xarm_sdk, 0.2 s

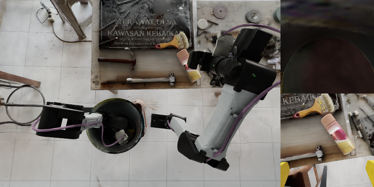R 276 -352 323, 48 1 -88, 0 -100 -1, 94. L -115 -61 -30, -59 -50 -64, -65 76 1, 86. Camera 59 -98 817, 12 -3 -99, 11 -99 4
right.set_servo_cartesian([275.8, -352.5, 323.2, -179.2, -28.5, -0.6])
right.set_gripper_position(850)
left.set_servo_cartesian([-115.0, -61.3, -29.9, 179.2, -50.5, -138.7])
left.set_gripper_position(778)

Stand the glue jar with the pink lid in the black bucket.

left.set_servo_cartesian([-115.7, -67.0, -27.9, 181.5, -51.9, -139.5])
left.set_gripper_position(407)
